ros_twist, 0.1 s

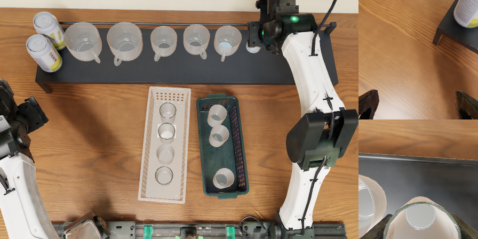R 555 -198 172, 49 4 -87, 9 -100 1, 50. L 288 426 218, 54 33 -77, 52 -85 0, 70. Camera 45 52 928, 31 -2 -95, 0 -100 3

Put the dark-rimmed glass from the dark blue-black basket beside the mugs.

right_twist: {linear: {x: 0.000, y: 0.000, z: 0.000}, angular: {x: 0.00, y: 0.00, z: 0.00}}
right_gripper: {position: 0.037}
left_twist: {linear: {x: 0.000, y: 0.000, z: 0.000}, angular: {x: 0.00, y: 0.00, z: 0.00}}
left_gripper: {position: 0.070}
